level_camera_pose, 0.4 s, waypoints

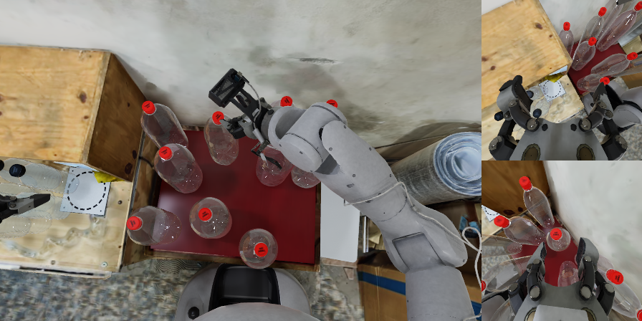R -20 605 283, -59 65 48, 63 0 77, 61. L -398 508 113, 42 64 64, 84 -1 -54, 121. Camera 974, 0 96 27, 100 0 0
R495651321441565548563500577061 L400627278542564564584499446121

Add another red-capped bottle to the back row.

R486653324442564550565500576062
